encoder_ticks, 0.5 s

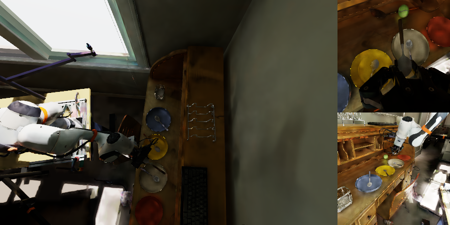R joints -56 18 27 -123 -57 161 -122, 578 -321 195, 33 -37 -87, -66 -75 7, 34. Camera 739 -320 1270, 3 28 -96, 99 -13 0
1411,2257,2350,650,1398,3878,661,34

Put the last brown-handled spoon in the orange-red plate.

1422,2326,2246,703,1239,3990,758,0
